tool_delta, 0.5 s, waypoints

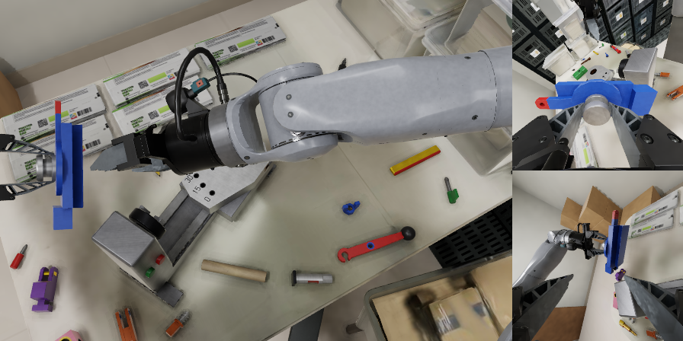R -179 507 266, -91 41 -7, 35 84 42, 82. L -319 584 305, 75 58 31, 1 46 -89, 40. Camera 809, 0 89 46, 100 0 0

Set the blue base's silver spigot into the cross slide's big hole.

R501500500500500500500 L558502484535545465460
